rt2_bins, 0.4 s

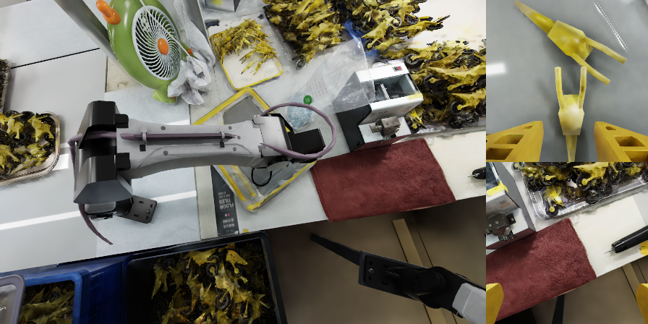R 280 -443 303, 47 -1 -88, 0 -100 1, 94. L 243 10 24, 30 9 -95, 27 -96 0, 35. Camera 78 2 540, 24 13 -96, 23 -97 -7

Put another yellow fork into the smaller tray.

0 128 128 128 128 128 128 0 129 128 128 128 128 128 158
